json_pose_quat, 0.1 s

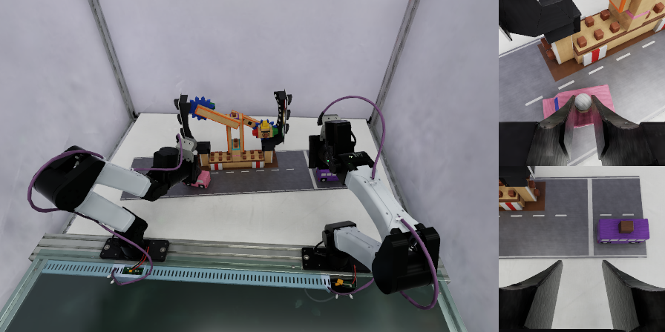R 253 -259 186, 86 9 -50, 11 -99 0, 48. L 292 160 78, 88 -34 -33, -36 -93 0, 19. Camera -459 -83 819, 72 5 -69, 6 -100 -1
{"right": {"position": [0.253, -0.259, 0.186], "rotation": [0.028, -0.864, -0.046, -0.500], "gripper": 0.048}, "left": {"position": [0.292, 0.160, 0.078], "rotation": [0.106, 0.803, -0.146, 0.568], "gripper": 0.019}}

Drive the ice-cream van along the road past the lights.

{"left": {"position": [0.289, 0.165, 0.073], "rotation": [0.136, 0.798, -0.198, 0.552], "gripper": 0.000}}
